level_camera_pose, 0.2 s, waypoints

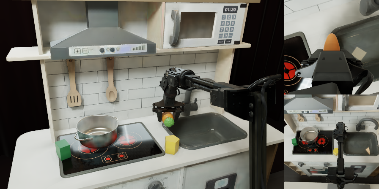R 87 358 670, -2 97 25, 100 0 7, 37. Camera 407, 1 39 92, 100 -2 0
R522589417498597525600500507037

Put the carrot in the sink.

R535596418497597526600501506000
